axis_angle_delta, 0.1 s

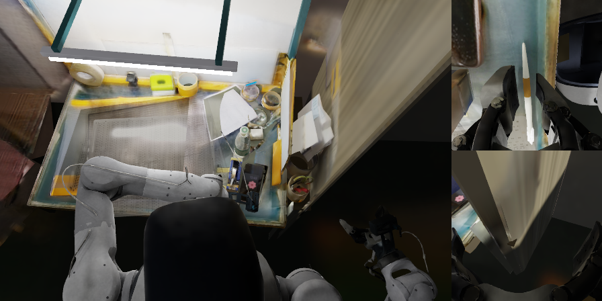R 250 -449 206, 91 35 -25, 35 -94 -2, 126. L 280 -60 15, -2 -32 -95, -100 5 0, 19. Camera 17 -46 1160, 41 2 -91, 3 -100 0

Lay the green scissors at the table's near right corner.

left position: 0.0 0.0 0.0; rotation: -0.52 -0.09 0.85 0.1; gripper: 2.2
